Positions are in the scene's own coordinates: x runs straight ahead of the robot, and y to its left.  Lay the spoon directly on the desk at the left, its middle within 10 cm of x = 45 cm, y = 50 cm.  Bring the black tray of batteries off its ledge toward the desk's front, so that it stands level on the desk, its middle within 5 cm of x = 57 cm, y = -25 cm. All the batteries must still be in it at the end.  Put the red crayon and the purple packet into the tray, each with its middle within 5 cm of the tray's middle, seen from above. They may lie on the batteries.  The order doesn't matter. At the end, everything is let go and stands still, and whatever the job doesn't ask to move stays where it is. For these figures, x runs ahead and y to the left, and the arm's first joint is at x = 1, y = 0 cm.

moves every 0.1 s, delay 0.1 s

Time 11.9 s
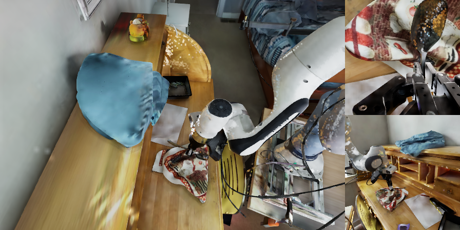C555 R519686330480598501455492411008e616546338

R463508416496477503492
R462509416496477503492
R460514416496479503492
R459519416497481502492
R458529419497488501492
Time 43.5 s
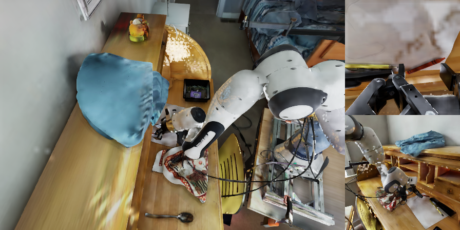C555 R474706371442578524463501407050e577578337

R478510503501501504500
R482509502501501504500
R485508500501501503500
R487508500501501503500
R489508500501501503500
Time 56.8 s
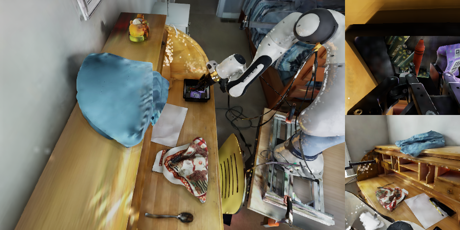C555 R538708450446582519484512402023e633578401

hold
hold
hold
hold
hold
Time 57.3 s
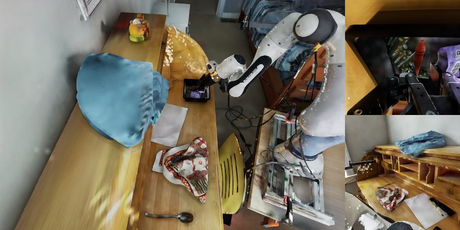C555 R538709450446582519484512402023e632578402

hold
hold
hold
R503486499
R505473498
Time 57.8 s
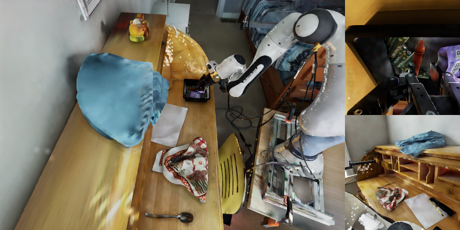C555 R538708450446582519483511402023e633578401

R510453492499502498507
R517439484497504495507
R523437467493509489532
R527442453489514483527
R528456447488515480540
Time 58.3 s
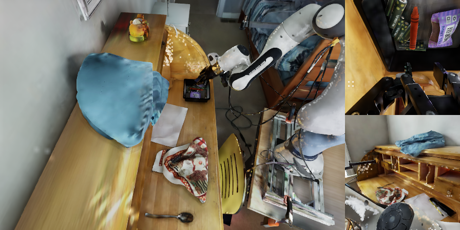C555 R537692448446582518478506403037e642570396

R527467447489514480531
R527480457492511483529
R527489467494508485520
R526497477496506488515
R523500482497505490506
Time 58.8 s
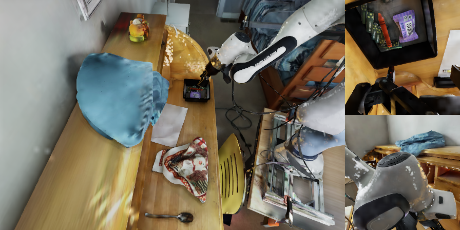C555 R539679435461591514465499406077e644555380

R520502485498503492505
R518503486498503493500
R517503488498502493500
R516504489499501494500
R515504491499501494500
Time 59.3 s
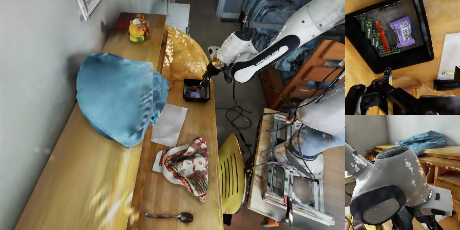C555 R541677433464592514462499408084e644553377

R515505491499501494500
R514505491499501494500
R514505491499500494500
R512503493500500495500
R509501495501499496500
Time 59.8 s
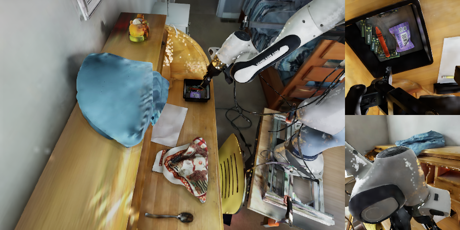C555 R543678431466593513460498408084e644552376

R506501498
R503500500
hold
hold
R498500501
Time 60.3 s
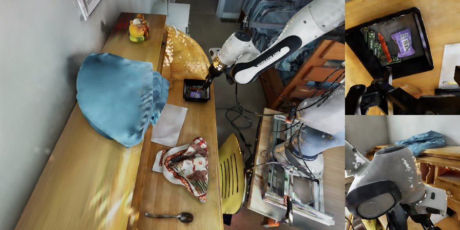C555 R545678430470594514461501408084e643550372

R497500500
R497500500
R497500500
R497500500
R497500500
R497500500
R497500500
R497500500
R497500500
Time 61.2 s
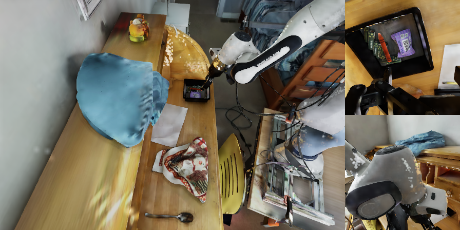C555 R545679430469594514461501408084e643551373

hold
hold
hold
hold
hold
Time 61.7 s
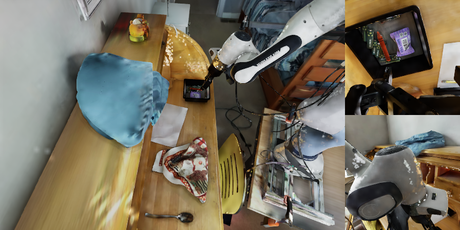C555 R544679430469594513461500408084e643551374

hold
hold
hold
hold
hold
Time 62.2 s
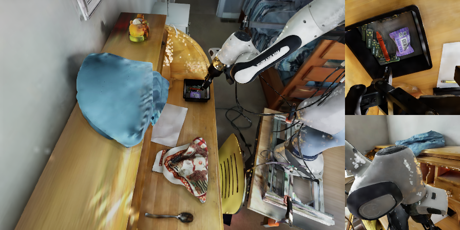C555 R544679430469594513462500408084e643551374

R502500501
R502500501
R502500501
R502500501
R502500501
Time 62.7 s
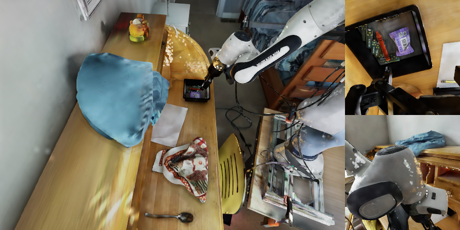C555 R544679430469594513462500408084e643551374

done
